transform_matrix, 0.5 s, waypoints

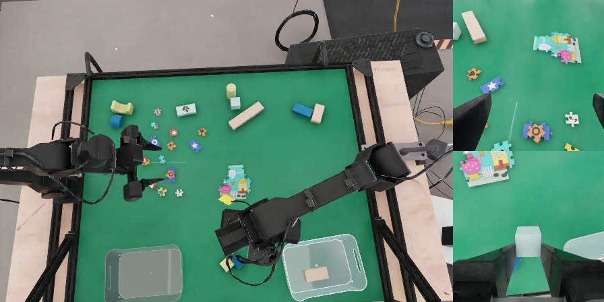R -148 -84 98, 0 0 -100, -17 -99 0, 29. L 26 168 133, 7 -81 -58, -100 -9 0, 80. Camera -204 -12 971, 29 0 -96, -5 -100 -1
right matrix: 0.986 -0.169 0.001 -0.148 -0.169 -0.986 0.004 -0.084 0.001 -0.004 -1.000 0.098; gripper: 0.029
left matrix: 0.053 -0.996 0.071 0.026 -0.582 -0.089 -0.808 0.168 0.811 0.001 -0.585 0.133; gripper: 0.080

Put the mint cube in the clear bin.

right matrix: 0.993 0.114 0.000 -0.225 0.114 -0.993 0.000 -0.231 0.000 0.001 -1.000 0.149; gripper: 0.019
left matrix: 0.053 -0.996 0.072 0.026 -0.581 -0.089 -0.809 0.168 0.812 0.001 -0.583 0.133
